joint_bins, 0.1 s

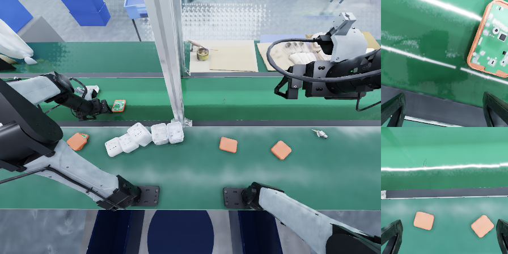R joints -13 76 99 -84 -7 -11, 274 -273 312, 50 1 -87, 1 -100 -1, 98. L joints 35 118 86 -49 7 15, 357 457 34, 20 -1 -98, 33 -94 8, 83. Camera 52 -1 554, 42 1 -91, 2 -100 -1

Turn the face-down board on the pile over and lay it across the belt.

128 128 128 128 128 128 255 133 128 130 122 126 124 219
